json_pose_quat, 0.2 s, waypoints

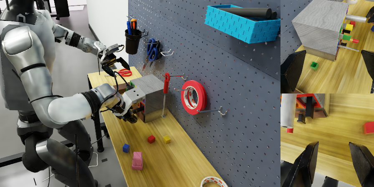R 282 -89 93, 48 37 -80, 34 -92 -22, 44. L 286 146 159, 54 -74 -41, -81 -59 -1, 82. Camera 162 -711 605, 20 81 -55, 97 -24 0
{"right": {"position": [0.282, -0.089, 0.093], "rotation": [0.155, -0.938, -0.134, -0.279], "gripper": 0.044}, "left": {"position": [0.286, 0.146, 0.159], "rotation": [0.244, 0.747, -0.384, 0.485], "gripper": 0.082}}

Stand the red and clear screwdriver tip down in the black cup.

{"right": {"position": [0.273, -0.053, 0.098], "rotation": [0.195, -0.943, -0.113, -0.246], "gripper": 0.035}}
